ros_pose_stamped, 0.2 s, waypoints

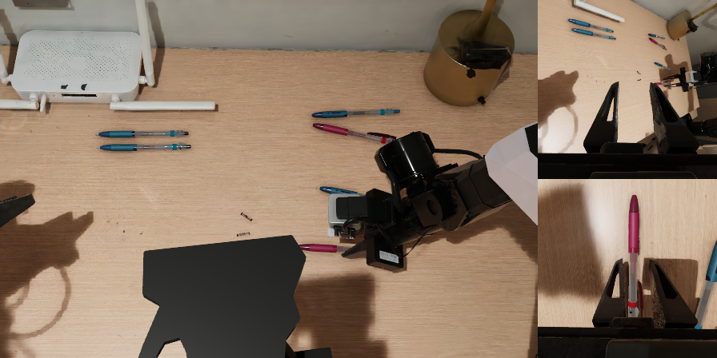R 277 -168 23, 10 49 -86, 98 -17 1, 25. L 299 234 218, 60 -65 -46, -26 -71 65, 31. Camera -11 7 851, 44 -8 -90, -13 -99 3
right_pose: {position: {x: 0.2771, y: -0.1676, z: 0.0233}, orientation: {x: -0.739, y: -0.621, z: -0.203, w: 0.164}}
right_gripper: {position: 0.0246}
left_pose: {position: {x: 0.2992, y: 0.2339, z: 0.2182}, orientation: {x: 0.856, y: 0.003, z: 0.351, w: 0.380}}
left_gripper: {position: 0.0313}

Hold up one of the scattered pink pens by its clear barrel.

right_pose: {position: {x: 0.2750, y: -0.1704, z: 0.0135}, orientation: {x: -0.742, y: -0.618, z: -0.200, w: 0.165}}
right_gripper: {position: 0.0238}
left_pose: {position: {x: 0.2993, y: 0.2339, z: 0.2183}, orientation: {x: 0.856, y: 0.003, z: 0.351, w: 0.380}}
left_gripper: {position: 0.0302}
